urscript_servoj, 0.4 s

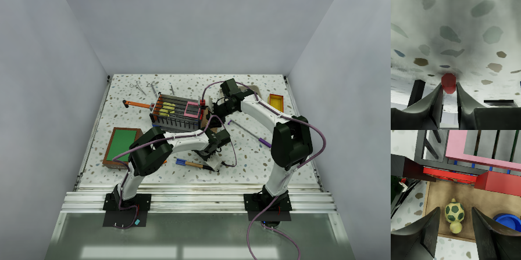R joints 24 107 84 -44 -40 -56, 344 -58 116, 2 70 -71, 100 -3 0, 43. L joints -60 123 86 -51 -16 71, 261 6 14, 26 12 -96, -73 67 -12, 17. Camera -113 11 860, 49 0 -87, 0 -100 0
servoj([0.4149, 1.8625, 1.4637, -0.7693, -0.6966, -0.9827]) # right
rq_move(126) # right
servoj([-1.0544, 2.1438, 1.4936, -0.8877, -0.2761, 1.2399]) # left
rq_move(206) # left

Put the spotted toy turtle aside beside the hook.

servoj([0.4153, 1.8625, 1.4630, -0.7693, -0.7015, -0.9831]) # right
rq_move(138) # right
servoj([-1.0557, 2.1390, 1.5002, -0.8993, -0.2761, 1.2385]) # left
rq_move(255) # left
